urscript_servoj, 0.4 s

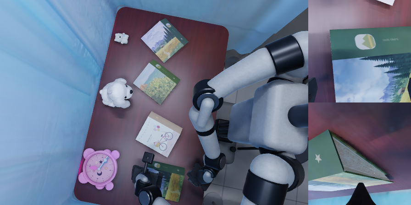R joints -61 -36 -124 -81 -60 5 -56, 153 291 63, 38 35 -86, -77 63 -8, 0. L joints -44 71 -65 -103 -1 18 -68, 336 292 88, -26 -14 -96, -97 4 25, 89. Camera 349 113 1085, 3 -14 -99, -98 -18 -1
servoj([-1.0673, -0.6328, -2.1632, -1.4118, -1.0456, 0.0957, -0.9796]) # right
rq_move(255) # right
servoj([-0.7730, 1.2326, -1.1337, -1.8059, -0.0220, 0.3094, -1.1830]) # left
rq_move(3) # left

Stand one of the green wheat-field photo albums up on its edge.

servoj([-1.0567, -0.6281, -2.1595, -1.4047, -1.0542, 0.0978, -0.9720]) # right
servoj([-0.7680, 1.2308, -1.1342, -1.8046, -0.0238, 0.3013, -1.1859]) # left
